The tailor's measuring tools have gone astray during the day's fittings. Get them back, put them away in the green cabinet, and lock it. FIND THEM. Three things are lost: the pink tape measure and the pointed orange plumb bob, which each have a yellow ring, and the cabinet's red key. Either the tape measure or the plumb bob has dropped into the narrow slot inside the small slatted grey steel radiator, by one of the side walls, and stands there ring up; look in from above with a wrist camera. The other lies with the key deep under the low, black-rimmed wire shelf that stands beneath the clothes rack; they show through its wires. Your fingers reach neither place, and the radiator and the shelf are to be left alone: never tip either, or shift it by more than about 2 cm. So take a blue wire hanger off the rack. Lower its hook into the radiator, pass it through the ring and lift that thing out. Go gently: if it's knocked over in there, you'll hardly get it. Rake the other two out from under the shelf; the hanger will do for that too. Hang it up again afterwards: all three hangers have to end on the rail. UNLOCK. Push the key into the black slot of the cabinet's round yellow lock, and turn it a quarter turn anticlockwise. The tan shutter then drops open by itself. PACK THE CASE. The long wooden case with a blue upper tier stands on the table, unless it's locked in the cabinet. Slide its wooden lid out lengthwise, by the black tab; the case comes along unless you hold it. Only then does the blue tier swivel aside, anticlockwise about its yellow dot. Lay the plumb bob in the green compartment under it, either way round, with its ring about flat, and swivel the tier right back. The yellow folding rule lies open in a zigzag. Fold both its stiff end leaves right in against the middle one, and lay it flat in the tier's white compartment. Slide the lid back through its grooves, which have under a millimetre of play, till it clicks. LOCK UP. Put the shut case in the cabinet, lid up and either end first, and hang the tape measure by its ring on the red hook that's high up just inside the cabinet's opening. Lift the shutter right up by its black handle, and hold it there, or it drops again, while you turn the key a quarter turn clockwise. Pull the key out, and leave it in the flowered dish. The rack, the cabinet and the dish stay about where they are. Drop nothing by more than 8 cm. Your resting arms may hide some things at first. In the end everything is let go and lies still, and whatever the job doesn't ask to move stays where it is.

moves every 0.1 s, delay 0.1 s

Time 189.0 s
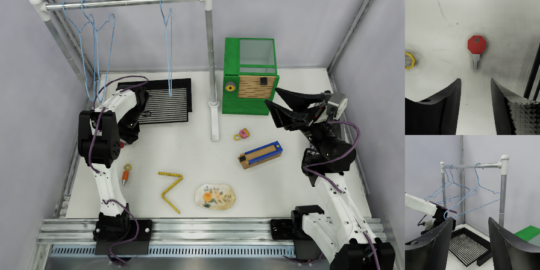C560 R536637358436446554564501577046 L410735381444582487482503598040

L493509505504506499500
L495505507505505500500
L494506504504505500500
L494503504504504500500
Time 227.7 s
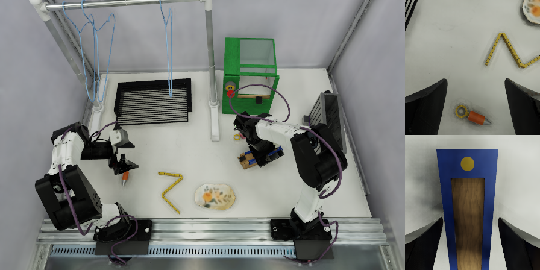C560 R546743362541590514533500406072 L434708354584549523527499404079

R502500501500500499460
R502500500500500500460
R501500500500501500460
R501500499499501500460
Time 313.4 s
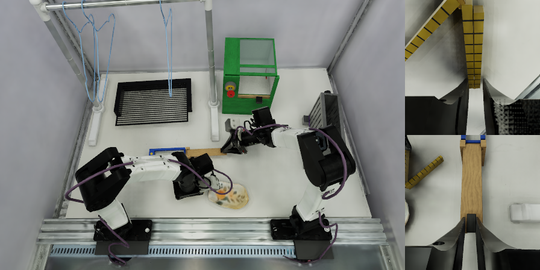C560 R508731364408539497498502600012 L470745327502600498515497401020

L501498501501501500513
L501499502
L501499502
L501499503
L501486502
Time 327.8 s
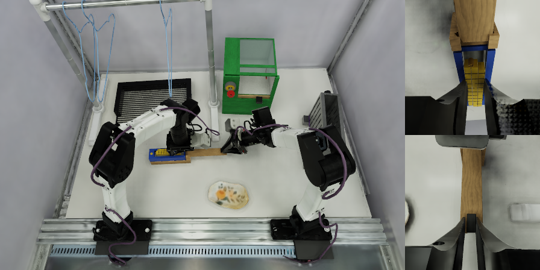C560 R508731364408539497498502600012 L464732365500600493500493400026

L499502498
L500502498
L500502498
L500501498
L500502498
L500502499
L492495495499501500508
L483489491499501500508
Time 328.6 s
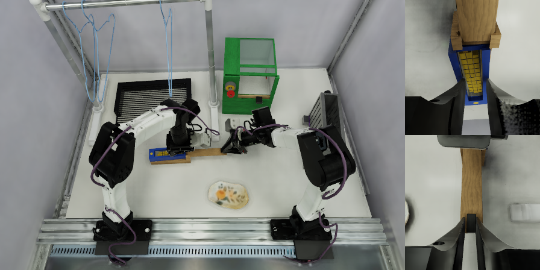C560 R508731364408539497498502600012 L464732365500600493500493400029

L468487489499501500526
L458486489500500501520
L457484493502500500514
L473479501505501499500
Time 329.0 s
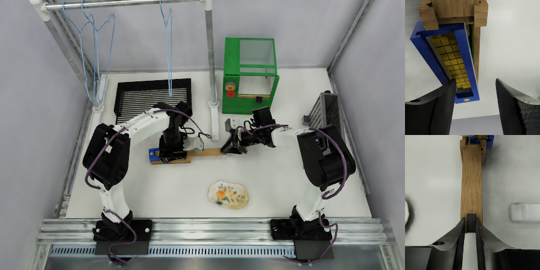C560 R508731364408539497498502600012 L455733361498599488502488401054

L480477506507503499521
L483478509508503500521
L479480509507502501515
L479480511508501501500
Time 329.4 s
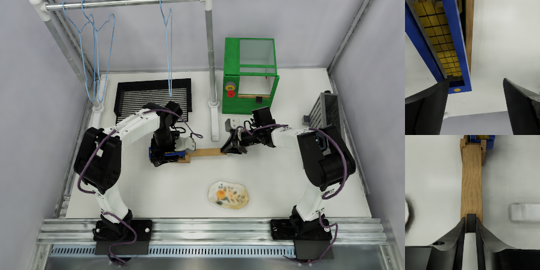C560 R508731364408539497498501600012 L449732360499599488501488401075

L482480511508502501500
L484481510508502501500
L486481509507502501500
L486481509508501501500
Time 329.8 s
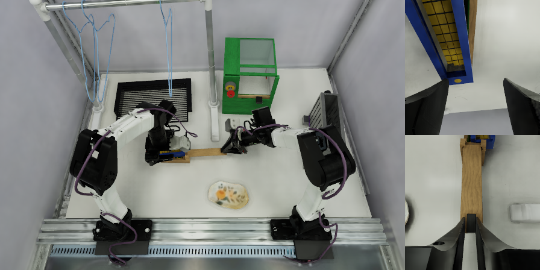C560 R508731364408539497498501600012 L444731362498599490501490401075

L486481509508501501500
L488482508507501501500
L491482508507501500500
L494483508507501500500
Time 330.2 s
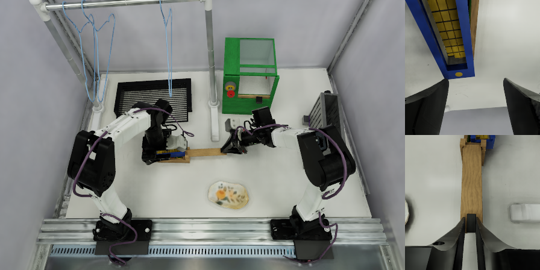C560 R508731364408539497498501600012 L442730362498600491501491400075

L495483507507501500500
L496483507507501500500
L496483507507501500500
L496485506506500500500
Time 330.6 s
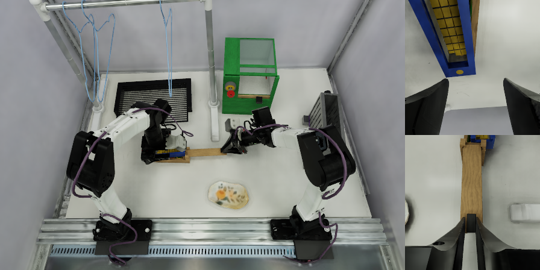C560 R508731364408539497498501600012 L441729363498600493500493400075

L497490505503500501500
L498496503
L500499502
L501499502
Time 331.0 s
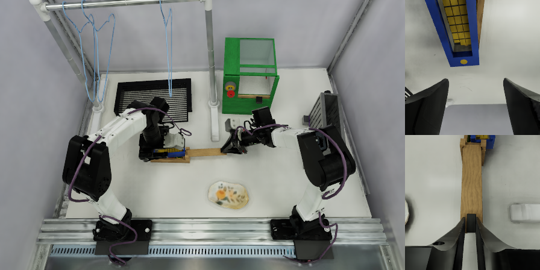C560 R508731364408539497498501600012 L440726364497600497500497400075

L501499502
L501500501
L501502500
L500503499
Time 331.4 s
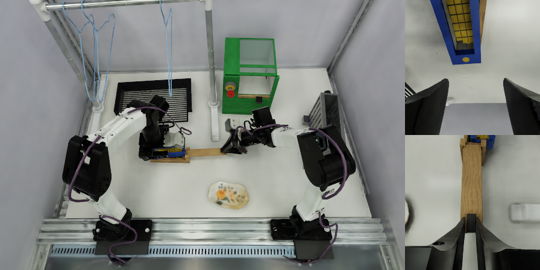C560 R508731364408539497498501600012 L440725364497600498500498400075

L501503500
L501502500
hold
hold
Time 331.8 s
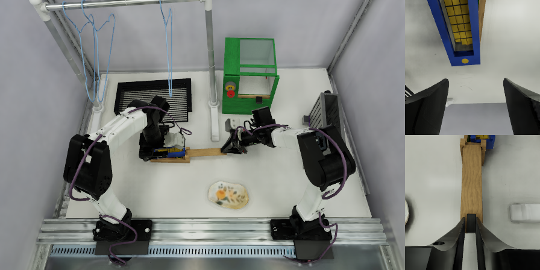C560 R508731364408539497498501600012 L440726364497600496500496400075

hold
R499499500 L500506504501498499500
R498499500 L500512509501495499500
R497499500 L500518511501494499500
R496499500 L500522512501494499500
R496499500 L501516510502495499500
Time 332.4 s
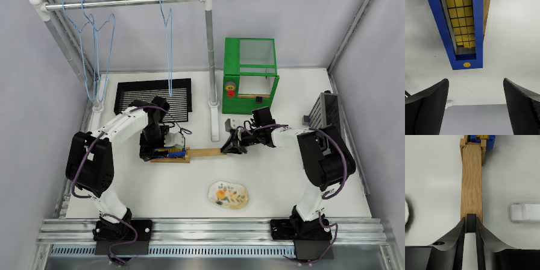C560 R508731364408539497498501600012 L440728365496600495501495400075

R496499500 L501515506502496499500
R496499500 L501515503502497499500
R495499500 L500516501
R496499500 L499516498
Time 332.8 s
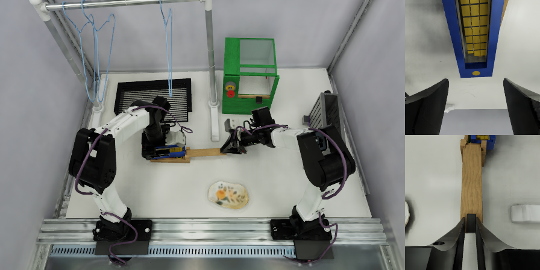C560 R507731364408539497498502600012 L440731368497600497504497400075

R497499500 L498516497499498500495
R498499500 L498516497500498500495
R498499500 L498517496
R498499500 L497518495
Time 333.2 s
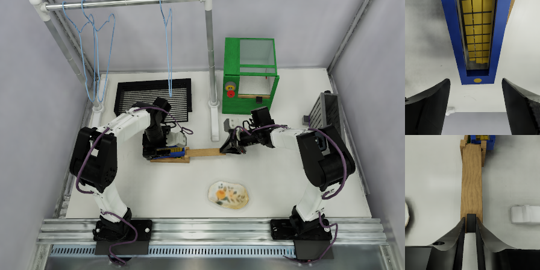C560 R507731364408539497498502600012 L441734368498600497504497400071

L497515496
L498512497
L498509497
L497508496
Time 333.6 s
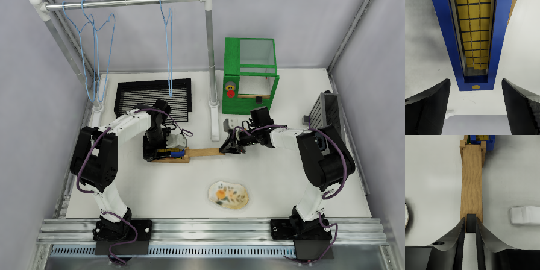C560 R506731364408539498498501600012 L441736368498600497504497400071

L497508496
L497508496499498500495
L497507496499498500495
L499504498
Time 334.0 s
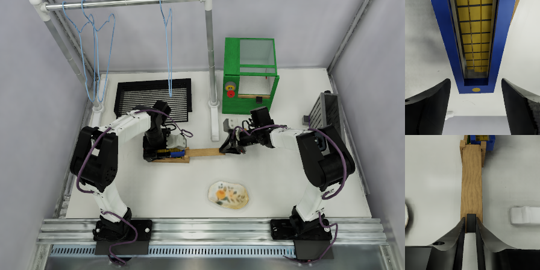C560 R506731364408539498498501600012 L440737368498600497504497400068

L500502499
hold
hold
hold
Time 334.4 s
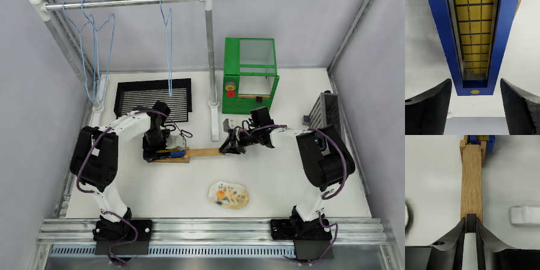C560 R506731364408539498498501600012 L440738368498600497506497400067

hold
L500500499499500500460
L500500499499500500460
L500500499499500500460
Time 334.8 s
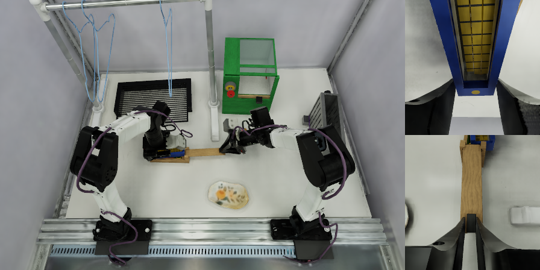C560 R506731364408539498498501600012 L440738368498600498506498400055

L500500499499500500460
L500500499500500500460
L500500499500500500460
hold
